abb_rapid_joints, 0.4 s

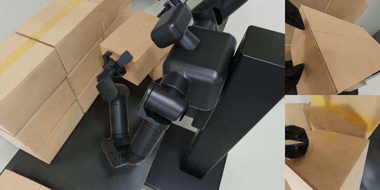R joints -65 -121 71 -119 68 -45 -14, 325 -439 409, 52 37 -77, -8 92 39, 0. L joints -18 32 -36 -138 -25 30 -59, 384 -68 397, 32 -80 -52, -76 11 -64, 84. Camera -87 583 1229, 25 -50 -83, -90 -43 -1
T_ROB_R: MoveAbsJ [-64.9,-121.0,71.0,-119.5,68.4,-45.1,-14.5], vmax, fine, tool0;
T_ROB_R: g_MoveTo 0.0;
T_ROB_L: MoveAbsJ [-17.9,32.2,-36.4,-138.2,-25.3,30.2,-59.4], vmax, fine, tool0;
T_ROB_L: g_MoveTo 84.4;

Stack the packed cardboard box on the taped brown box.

T_ROB_R: MoveAbsJ [-64.8,-120.3,72.7,-116.6,71.1,-44.7,-20.5], vmax, fine, tool0;
T_ROB_L: MoveAbsJ [-20.0,28.2,-39.2,-134.0,-24.3,26.9,-58.2], vmax, fine, tool0;
T_ROB_L: g_MoveTo 80.6;
